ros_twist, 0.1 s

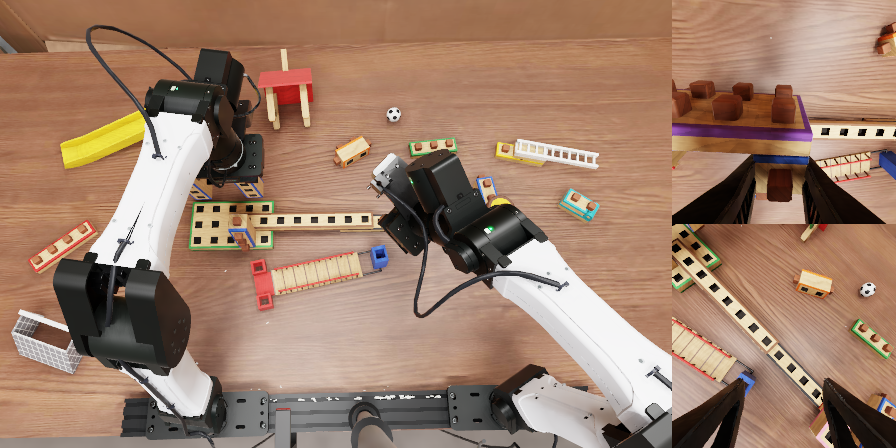R 303 -70 171, 49 30 -82, 69 -71 16, 53. L 373 183 164, 12 -6 -99, 0 -100 6, 31. Camera 27 32 872, 34 0 -94, -2 -100 -1

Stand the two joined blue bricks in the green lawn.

right_twist: {linear: {x: 0.000, y: 0.000, z: 0.000}, angular: {x: 0.00, y: 0.00, z: 0.00}}
right_gripper: {position: 0.053}
left_twist: {linear: {x: 0.000, y: 0.000, z: 0.000}, angular: {x: 0.00, y: 0.03, z: -0.01}}
left_gripper: {position: 0.000}
